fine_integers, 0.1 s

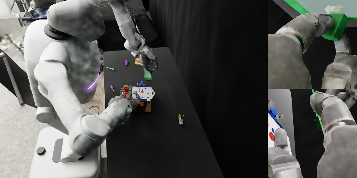R 343 -32 196, 1 100 -4, -41 4 91, 48, tips -51 -67 200, -48 -125 200, -24 -78 97, -5 -82 91, 16 -87 80. L 477 101 219, 1 -49 -87, 100 7 -3, 8, tips -40 86 191, -41 103 192, -25 77 99, -5 79 94, 14 83 85. Camera 259 -829 1058, 8 68 -73, 99 -12 0
34295,-3219,19578,-4253,20320,19428,4784,-5124,-6727,19957,-4831,-12507,20041,-2428,-7781,9656,-454,-8172,9143,1620,-8733,8046,47738,10074,21852,18669,20101,-5154,816,-4030,8615,19143,-4133,10296,19248,-2534,7680,9935,-526,7922,9403,1366,8280,8456

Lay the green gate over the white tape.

34190,-3104,19675,-3619,20284,19479,4946,-5124,-6741,19956,-4828,-12498,20040,-2429,-7781,9656,-454,-8172,9143,1616,-8739,8042,47017,8937,21269,18834,19900,-5122,0,-4075,8531,19195,-4109,10217,19209,-2534,7680,9935,-526,7922,9403,1366,8280,8456
